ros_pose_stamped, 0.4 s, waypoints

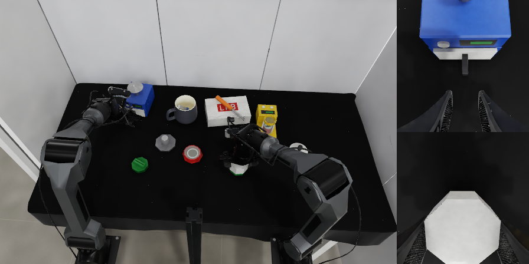R 272 -145 52, 17 1 -99, 8 -100 0, 62. L 457 265 61, 50 -9 -86, -18 -98 0, 27. Camera -243 -19 961, 58 1 -81, 2 -100 0
right_pose: {position: {x: 0.2720, y: -0.1453, z: 0.0522}, orientation: {x: -0.996, y: -0.038, z: -0.084, w: 0.002}}
right_gripper: {position: 0.0619}
left_pose: {position: {x: 0.4572, y: 0.2655, z: 0.0609}, orientation: {x: 0.962, y: -0.086, z: 0.260, w: 0.023}}
left_gripper: {position: 0.0273}

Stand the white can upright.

right_pose: {position: {x: 0.2782, y: -0.1435, z: 0.0902}, orientation: {x: -0.993, y: -0.036, z: -0.107, w: 0.017}}
right_gripper: {position: 0.0519}
left_pose: {position: {x: 0.4371, y: 0.2257, z: 0.0782}, orientation: {x: 0.972, y: -0.052, z: 0.206, w: 0.100}}
left_gripper: {position: 0.0451}
